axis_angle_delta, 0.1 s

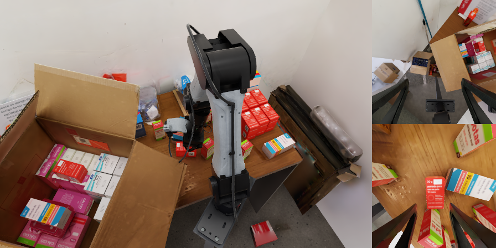R 219 -394 86, 15 10 -98, 52 -85 -1, 61. L 268 277 491, 45 1 -89, 3 -100 0, 98. Camera -21 -11 831, 32 -49 -81, -84 -54 -1

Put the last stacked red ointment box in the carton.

right position: -0.1 -0.3 -1.1; rotation: 0.09 0.34 0.94 0.7; gripper: 6.1
left position: 0.0 0.0 0.0; rotation: -0.37 -0.92 0.11 0.1; gripper: 9.8
